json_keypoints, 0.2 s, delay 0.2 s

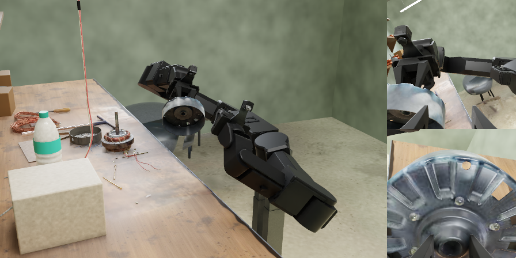R 428 140 300, 26 86 -44, 94 -12 32, 29. L 343 283 307, -17 -96 20, -89 6 -45, 37. Base. Camera 887 1508 750, -32 -88 -34, -94 34 0
{"right": {"points": [396.7, 36.6, 351.8, 405.0, 143.1, 291.9, 450.8, 137.0, 307.2]}, "left": {"points": [363.5, 398.3, 282.5, 317.8, 284.3, 293.9, 368.7, 280.9, 319.9]}, "base": [0.0, 0.0, 0.000]}

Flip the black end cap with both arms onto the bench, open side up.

{"right": {"points": [367.7, 46.4, 378.1, 380.4, 160.9, 343.2, 398.4, 159.8, 351.7]}, "left": {"points": [363.5, 398.3, 282.6, 317.7, 284.4, 294.1, 368.6, 280.9, 320.1]}}
